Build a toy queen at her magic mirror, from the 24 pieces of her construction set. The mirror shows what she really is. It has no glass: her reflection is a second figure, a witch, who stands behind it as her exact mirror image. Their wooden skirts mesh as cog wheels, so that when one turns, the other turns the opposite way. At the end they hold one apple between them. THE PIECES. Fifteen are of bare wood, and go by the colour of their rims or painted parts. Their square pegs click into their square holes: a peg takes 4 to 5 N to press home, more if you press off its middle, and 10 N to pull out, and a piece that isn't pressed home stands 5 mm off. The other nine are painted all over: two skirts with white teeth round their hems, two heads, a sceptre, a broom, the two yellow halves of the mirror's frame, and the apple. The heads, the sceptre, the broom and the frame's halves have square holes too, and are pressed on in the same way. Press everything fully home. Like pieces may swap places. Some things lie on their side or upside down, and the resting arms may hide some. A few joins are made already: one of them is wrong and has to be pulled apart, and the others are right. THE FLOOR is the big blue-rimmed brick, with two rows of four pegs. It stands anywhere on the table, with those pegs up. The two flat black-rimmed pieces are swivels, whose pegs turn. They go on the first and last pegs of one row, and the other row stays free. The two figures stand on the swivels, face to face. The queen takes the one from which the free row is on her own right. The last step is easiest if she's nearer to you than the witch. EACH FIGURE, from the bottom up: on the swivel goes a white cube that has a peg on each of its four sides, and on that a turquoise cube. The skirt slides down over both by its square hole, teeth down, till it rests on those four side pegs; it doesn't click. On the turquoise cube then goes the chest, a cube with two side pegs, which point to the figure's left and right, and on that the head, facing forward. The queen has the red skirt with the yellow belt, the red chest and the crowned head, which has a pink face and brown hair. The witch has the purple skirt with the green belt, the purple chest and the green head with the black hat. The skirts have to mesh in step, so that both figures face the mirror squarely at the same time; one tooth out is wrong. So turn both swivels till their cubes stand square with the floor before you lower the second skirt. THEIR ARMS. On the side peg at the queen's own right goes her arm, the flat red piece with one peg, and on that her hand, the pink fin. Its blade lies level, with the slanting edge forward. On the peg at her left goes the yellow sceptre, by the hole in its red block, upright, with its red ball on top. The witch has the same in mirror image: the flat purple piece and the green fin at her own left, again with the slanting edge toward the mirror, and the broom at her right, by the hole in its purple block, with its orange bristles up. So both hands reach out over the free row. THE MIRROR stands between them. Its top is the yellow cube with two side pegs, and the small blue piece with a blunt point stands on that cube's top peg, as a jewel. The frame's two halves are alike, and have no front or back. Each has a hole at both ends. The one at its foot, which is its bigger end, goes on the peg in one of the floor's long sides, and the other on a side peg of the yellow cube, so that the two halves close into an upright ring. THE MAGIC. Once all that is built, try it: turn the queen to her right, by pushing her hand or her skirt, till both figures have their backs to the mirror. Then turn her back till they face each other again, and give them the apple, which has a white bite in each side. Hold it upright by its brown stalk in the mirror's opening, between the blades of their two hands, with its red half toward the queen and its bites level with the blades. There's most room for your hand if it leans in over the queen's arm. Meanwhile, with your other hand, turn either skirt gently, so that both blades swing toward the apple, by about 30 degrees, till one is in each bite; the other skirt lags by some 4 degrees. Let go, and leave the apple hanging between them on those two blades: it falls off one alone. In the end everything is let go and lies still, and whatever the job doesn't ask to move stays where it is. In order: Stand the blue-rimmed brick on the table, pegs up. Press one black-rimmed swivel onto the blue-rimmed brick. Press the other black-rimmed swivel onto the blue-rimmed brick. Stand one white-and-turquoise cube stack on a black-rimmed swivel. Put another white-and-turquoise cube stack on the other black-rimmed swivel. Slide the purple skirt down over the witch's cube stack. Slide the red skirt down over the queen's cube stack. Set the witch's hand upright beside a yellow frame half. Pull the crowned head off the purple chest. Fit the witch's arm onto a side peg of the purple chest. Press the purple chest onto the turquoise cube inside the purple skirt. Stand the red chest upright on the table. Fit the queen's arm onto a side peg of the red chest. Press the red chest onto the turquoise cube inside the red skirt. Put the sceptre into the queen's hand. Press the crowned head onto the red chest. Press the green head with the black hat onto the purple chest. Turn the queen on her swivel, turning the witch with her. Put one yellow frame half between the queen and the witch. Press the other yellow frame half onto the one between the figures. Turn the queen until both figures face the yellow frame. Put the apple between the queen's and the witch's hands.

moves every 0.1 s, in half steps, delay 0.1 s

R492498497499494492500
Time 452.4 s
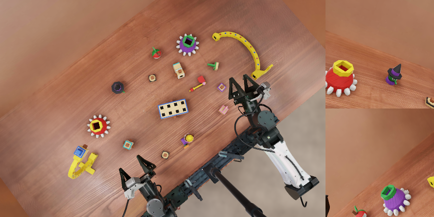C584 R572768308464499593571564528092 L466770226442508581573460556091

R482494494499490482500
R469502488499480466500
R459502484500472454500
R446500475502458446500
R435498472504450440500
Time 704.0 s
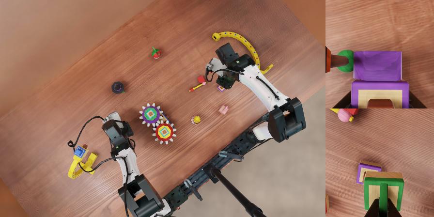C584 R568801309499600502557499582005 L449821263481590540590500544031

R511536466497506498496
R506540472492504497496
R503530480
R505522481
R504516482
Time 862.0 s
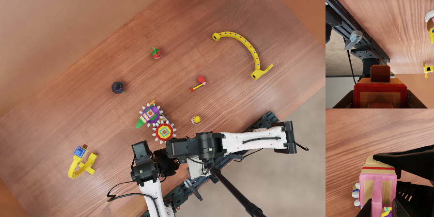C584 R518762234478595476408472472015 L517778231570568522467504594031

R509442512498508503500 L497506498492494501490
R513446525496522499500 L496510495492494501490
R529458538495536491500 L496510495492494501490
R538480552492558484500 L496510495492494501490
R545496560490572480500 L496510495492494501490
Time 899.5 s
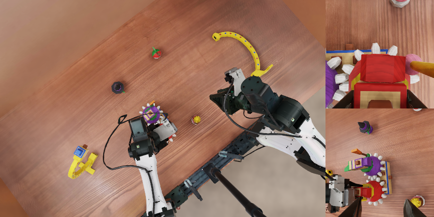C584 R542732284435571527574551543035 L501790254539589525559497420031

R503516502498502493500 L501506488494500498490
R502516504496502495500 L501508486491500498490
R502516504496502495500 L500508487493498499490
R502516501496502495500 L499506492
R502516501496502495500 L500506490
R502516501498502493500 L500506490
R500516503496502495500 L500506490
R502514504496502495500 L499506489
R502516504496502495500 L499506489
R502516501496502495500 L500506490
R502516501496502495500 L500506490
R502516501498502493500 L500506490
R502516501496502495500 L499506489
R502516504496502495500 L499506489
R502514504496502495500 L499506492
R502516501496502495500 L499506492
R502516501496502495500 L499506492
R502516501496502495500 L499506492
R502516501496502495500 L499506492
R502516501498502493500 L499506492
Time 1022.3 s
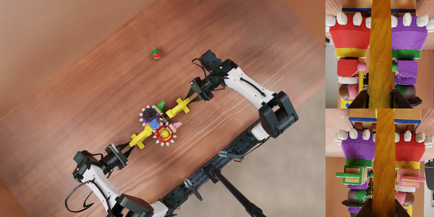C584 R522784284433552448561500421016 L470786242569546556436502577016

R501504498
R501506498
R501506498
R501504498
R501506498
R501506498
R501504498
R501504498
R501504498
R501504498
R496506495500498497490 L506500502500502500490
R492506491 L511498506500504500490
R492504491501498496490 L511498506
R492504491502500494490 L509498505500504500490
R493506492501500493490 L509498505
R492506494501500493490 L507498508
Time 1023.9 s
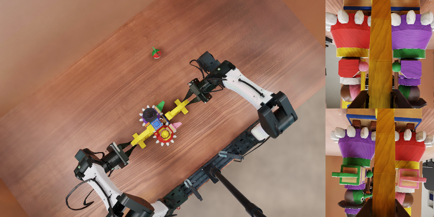C584 R520784283434552447563500422016 L472786243571546554438502579016

R492504494501502493490 L507498511501502498490
R492504497499502494490 L506498512
R495502496 L506498512
R495502496 L504498511
R494500495 L505498509
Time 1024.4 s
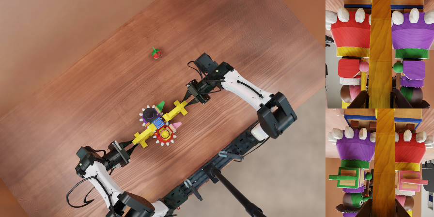C584 R519784282435554447563499422016 L473786244572546553439504579016

R494500495 L507498511
R493500492 L510496510504502498490
R493500492 L511496511
R492498491 L510498513
R492498491 L512498514
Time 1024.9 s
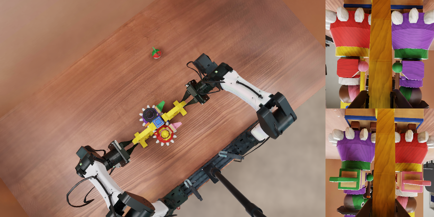C584 R518785282435554447562498422016 L473786245571546553439504579016

R490498490501498498490 L513498515
R489498489 L516498515504504498490
R500500500500500500490 L500500500500500500490
hold
hold
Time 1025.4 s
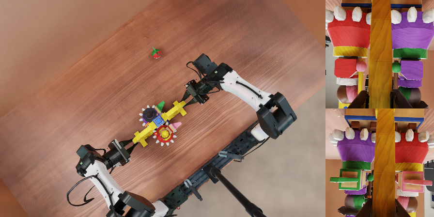C584 R518785282434554447562498421016 L473786246571546553439504579016

hold
L495500496
L491500495503498502490
R498500499 L491498498
R498498496 L493498499506498502490
R498498496499498502490 L494498501506498502490
R496496495 L496498502
R496496495 L501498506504500501490
R496496495 L505498506
R496496495 L507498508503502500490
R496496492 L507498508
R496494492498498503490 L507498508
R496494492 L508498509
R496494492 L510498510
R495494491 L511498511
R494492488496496505490 L513498513
R494494488496496505490 L516496512502502497490
R500500500500500500490 L500500500500500500490
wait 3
R500500500500500500517 L500500503502500501517
R500500500500500500517 L500500503502500501517
R500500500500500500513 L500500503502500501513
R502504504
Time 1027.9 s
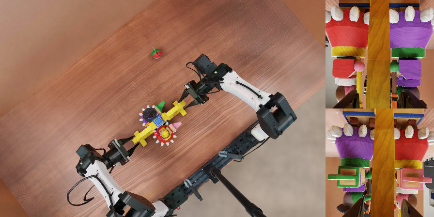C584 R517784281434552446562498422031 L473785246571546553439502579031

R504506505
R504506505
R504494521506502499500 L486492499502500504500
R506480535509502502500 L470482499504500508500
R517480546508502503500 L459484488502500507500
R523484558509502507500 L456496476502502504500
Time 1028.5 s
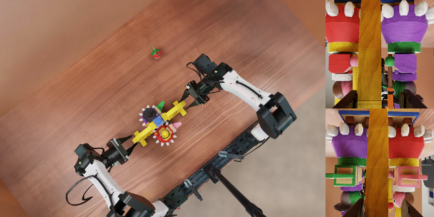C584 R519782282435552445563496422031 L471782247570546554439500579031

R530498556507502511500 L456512466502502501500
R531506552506500512500 L458520462503504502500
R524510544505498514500 L467524467505504504500
R518510539506498515500 L474526472505506504500
R509504530509498512500 L485520481502506504500
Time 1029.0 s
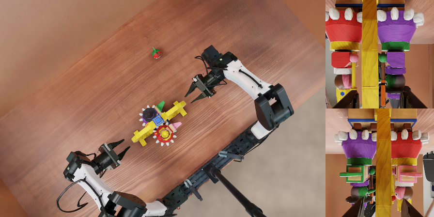C584 R526785288432547443562496422031 L463784243571542557437501578031

R504496524511498509500 L491514485502506504500
R503498512508500503500 L502514484497504500500
R508506506501502498500 L510516480494504498500
R508506506 L510516480492502497500
R508506506 L509516479492502497500
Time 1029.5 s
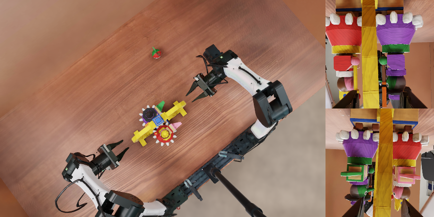C584 R526785289431545443563499423031 L463785242571542556438499579031

R508506506 L509516479492502497500
R508506506 L508514481494502498500
R508506506 L508514481494502498500
R509506505 L508514481494502498500
R508506503 L508514481494502498500
R504504501 L508514481494502498500
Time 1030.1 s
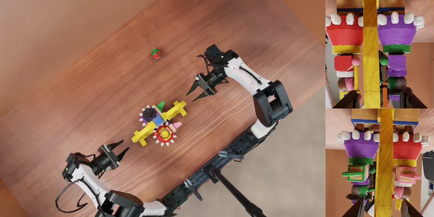C584 R527785289431545444562498422031 L463785242572541556438500579031

R504504501 L504512485
R504504501 L503506490
R503504502 L502504494
R503504502 L502502497
R504504501 L502502497
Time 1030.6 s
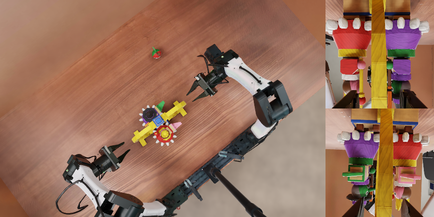C584 R527785289431545444562498422031 L464787240572542555439502579031

R503504502
R504504501
R504504501
R503504502
R504504501
R503504502
R504504501
R504504501
R503504502
R504504501
R504504501
R503504502
R502496497504500501500 L494494508503502502500
R501486493506500502500 L486488515505504506500
R499488492507500501500 L486490517505506506500
R498486493509502502500 L490492520504506505500
R500488497506502499476 L495496514503504502476
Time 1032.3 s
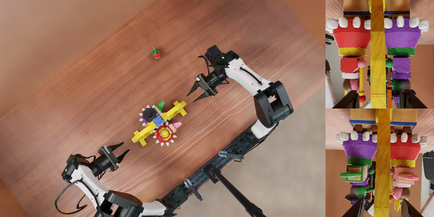C584 R527785289430546445562500421031 L463786240573542554440501580031

R501490496502502497476 L496498512503504502476
R496490495504500498491 L507496511502504501490
R492490491 L519492508
R489490489 L520492510
R488490486 L521490512
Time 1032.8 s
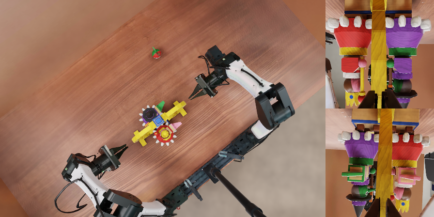C584 R526785288430546446561500421005 L465786240574541553441503581005

R493490489 L510486513504500505500
R496490492 L507482511504498505500
R496498495500500497500 L501490511503498502500
R495504496498500496500 L501498511501498498500
R495504496 L501498511
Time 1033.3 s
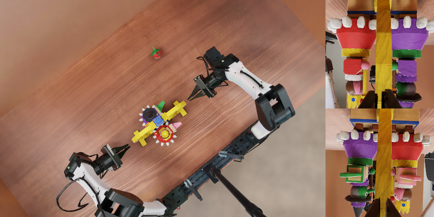C584 R526785287430546445561499421005 L466787241574542552442503581005

R496502495 L501498511
R498504496 L501498511
R498502496 L501498511
R496504495 L501496511
R496502495 L501496508
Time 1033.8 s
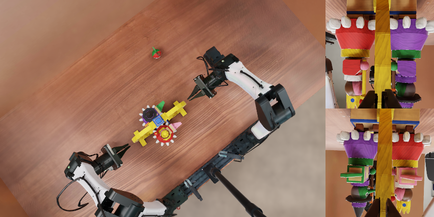C584 R526785287430546446561498421005 L466787241574542552441503581005

R498504496 L499498507
R498502496 L499498504
R496502495 L499498504
R496502495 L499498504
R498502496 L499498504
R498502496 L499498504
R498502496
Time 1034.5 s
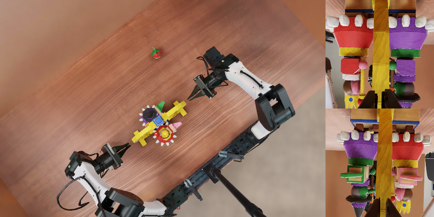C584 R526785287430546446561498421005 L466787242574541553441503581005

R495502496
R495502496
R498502496
hold
hold
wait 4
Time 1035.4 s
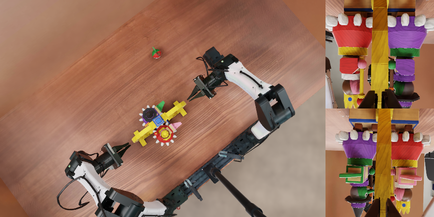C584 R525785287430546445561498421005 L466786242574541553441503581005

hold
hold
hold
R492500497 L503500502
R485500493503500502500 L508500506499502502500
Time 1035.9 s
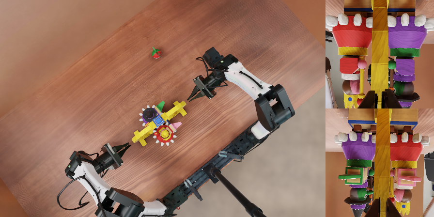C584 R525786287431547445561498421005 L466787242574541553441503581005

R489500491 L508500506
R491496488 L512498507
R491490488497500500500 L512496507
R491486485 L515494507500500497500
R491484485498500506500 L518492504
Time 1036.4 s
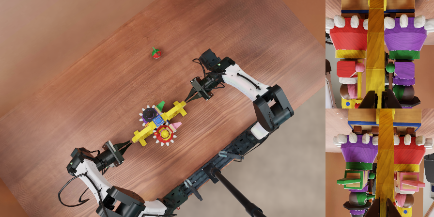C584 R522787285432547444562497422005 L468787244575542552442503582005

R493482487498500506500 L519490502501500496500
R494478482497498508500 L523490500
R493476479495498509500 L524490498502500494500
R491474475497496510500 L528490496502500494500
R491472473494494511500 L531486499502500494500
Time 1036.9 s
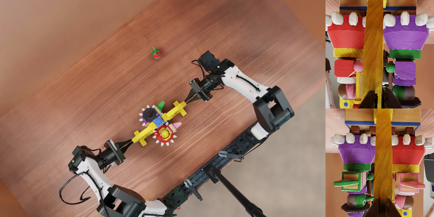C584 R522787284431547445561497421005 L469787245575541552442503582005

R488470470493494512500 L533484500502502494500
R486468469495494514500 L533482503502502494500
R484468465492492514500 L536482505503502492500
R486466466492492514500 L536482505503502492500
R485464468491492515500 L536482505503502492500
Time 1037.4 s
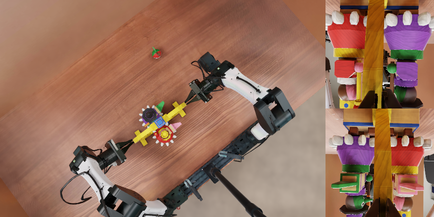C584 R522788283432548445562497421005 L470787245576540552442504581005

R485462468489492517500 L535482504503502492500
R483460466491492518500 L536480505503502492500
R483458464490490520500 L536480505503502492500
R483458464488490519500 L538480507505504491500
R481458462490490520500 L538480507505504491500
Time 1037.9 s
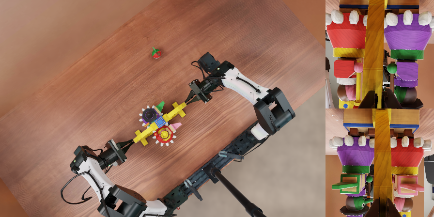C584 R522788283432548445561497421005 L470787245575540552442504581005

R481456462488488521500 L539478508505504491500
R481456460487488520500 L539478508505504491500
R479454461488488521500 L541478509505504491500
R479454458487488523500 L543478510506504489500
R477452454487486523500 L545476510506504489500
R477450452486486525500 L549476512505504486500
R475448450485486526500 L550474514505504486500
R475446448483484525500 L555472515507506485500
R474444442482484526500 L558472517507506485500
R471440439482482529500 L559470518508506483500
R471438437479482530500 L564468519506506482500
R500500500500500500500 L500500500500500500500
hold
R499498494 L504498501
R498496493 L506498502
R498496493 L506498502
R501484511502500504500 L486486499504500505500
R504470528505500506500 L468476495507500511500
R520460543507500508500 L452468480509502515500
R530454559510500510500 L445468463509502517500
R533464556511498511500 L478470447506506522500
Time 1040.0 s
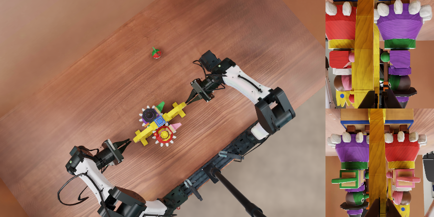C584 R525784285433548444560492421005 L465782245573541554441499581005

R524472547516496512500 L517472442503512525500
R513482533516496512500 L556466445502518530500
R504488524513496510500 L577460446501520531500
R504498511506498505500 L582466450502520530500
R508504503502498501500 L584474454501520528500
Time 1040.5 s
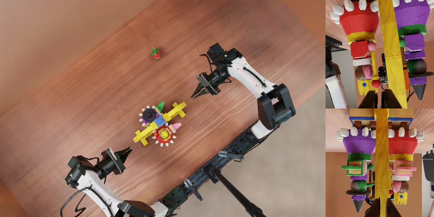C584 R529781289432548444562497422005 L472774237570550551448486584005

R508504503 L581478454502518527500
R506504505 L580478453503516525500
R506504505 L578478455506514525495
R506504505 L577480456507512523495
R506502505 L579480457507512521500
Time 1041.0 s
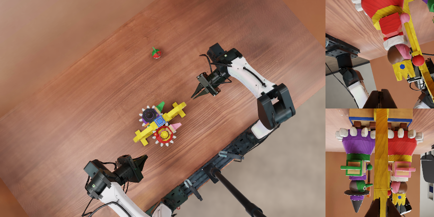C584 R529782289433548444563497422005 L488767230566558548461472588000

R506502505 L579480457509510517500
R506502505 L576480458511510516500
R505502506 L575480459512508514500
R505502506 L576478461514508511500
R504502505 L579478460515508507500
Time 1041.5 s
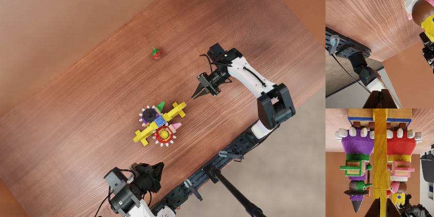C584 R529782289433548444563497422005 L504761224562561549473457586000

R502502504 L579476463516508502500
R502500504 L578476465517506498500
R502500504 L577476466516506495500
R502500504 L577476463516506492500
R502502504 L575478462514506488500
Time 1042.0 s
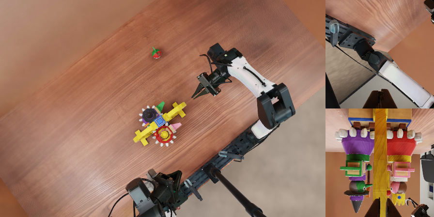C584 R529782289433548444563497422005 L520753217563555555485439578000

R502500504 L573482461511504486500
R502500504 L556492473506502492500
R502500504 L535506484501498498500
R502500504 L502518514499492517500
R502500504 L480522535504492534500
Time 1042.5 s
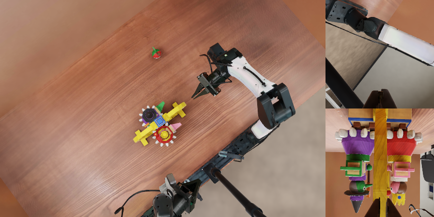C584 R529782289433548444562497422005 L534746212571545554494427568000

L469528547510496549500
L466526550518502555500
L466522547526508561500
L466520544528512562500
L466518544526516564500
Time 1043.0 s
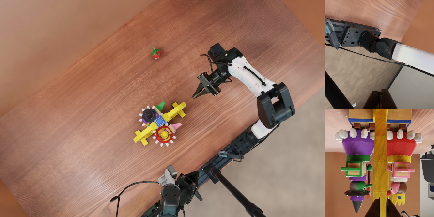C584 R530782289432548444562497422005 L531752220560560553518426565000

L466518544526518564500
L467518543525520562500
L468518541524522564500
L467514540522524563500
L465512541522526563500
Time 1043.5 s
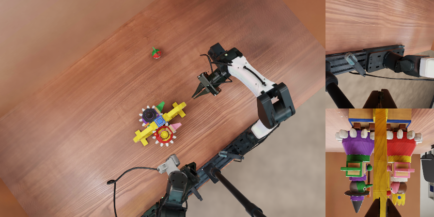C584 R530782289432548444562497422005 L529757227546574549551433553000

L468506531519518548500
L474498518517510531500
L479492511515504519500
L482488506512500514500
L484490505511500511500
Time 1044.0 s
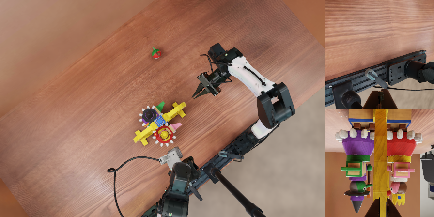C584 R530782289432548444562497422005 L527760230538579548566440546000

L485490503510498510500
L485490503510498510500
L485488503510498510500
L485488503508498509500
L486488505509498507500
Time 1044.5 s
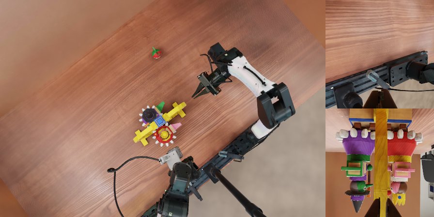C584 R530782289432548444562497422005 L526760230538579548567441545000

L486488505509498507500
L488490503508498509500
L486490505509498507500
L486490505509498507500
L485490503508498509500
L486490502508498509500
L485490503508498509500
L485490503509498507500
L485490503508498509500
L486490502508498509500
L486490502509498507500
L485490503509498507500
L485490503508498509500
L486490502507498508500
L486490502507498508500
R502502501 L479500514510506523500
R502502501500502500500 L473510525512516540500
L469514534512524553500
L468514538513528558500
L468510538515532559500
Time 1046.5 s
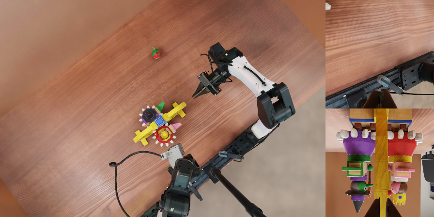C584 R530782289432548444562497422005 L525764234529585545580453536000

L466508537515534559500
L465502539515534559500
L465504539512536560500
R502500497 L465504539510536559500
R502500497 L467504540507536559500
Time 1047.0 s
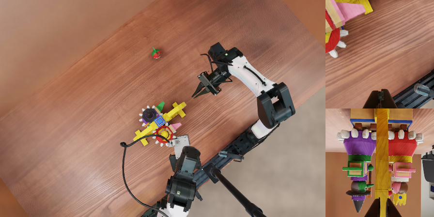C584 R530782290432548445562497421005 L522768240513590541597480515000

R502500497 L468504538507538559500
R502500497 L466502537506538558500
R501500496 L465502536504538556500
R501500496 L465500539503538558500
R502500494 L468500538501540557500
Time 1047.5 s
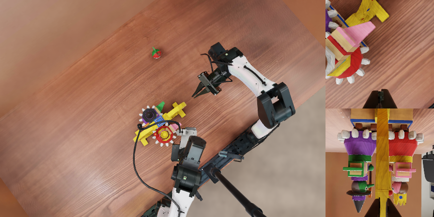C584 R530782290432548445562497421005 L519772246496593537599509490000

R502500494 L468500538501540557500
R502500494 L468498538500540556500
R502500494 L466498537497540556500
R502500494 L466498537495540555500
R502500494 L468498538494540556500
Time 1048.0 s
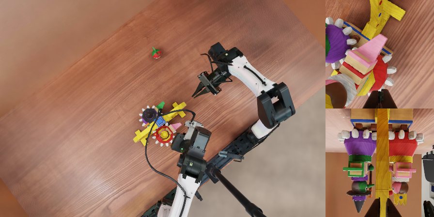C584 R530782290432548445562496421005 L516776252479591535587533464000

R501498496 L469498537494540556500
L469496537493540555500
L467496535491540554500
L468494538490540555500
L469496537490540555500
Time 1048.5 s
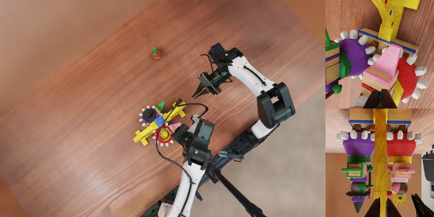C584 R530782289432548444562496421005 L514780258464587534563550440000

L469494537487540556500
L470494535485540555500
L471492538485538555500
L470492535484538556500
L470492535484538556500
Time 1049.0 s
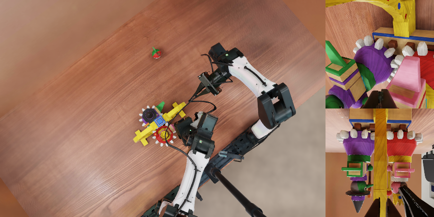C584 R530782289432548445562496421005 L511784264450579535531554422000

L468498531482536552500
L468504528481532551500
L463522515482524542500
L459538504485516536500
L461538495489508527500
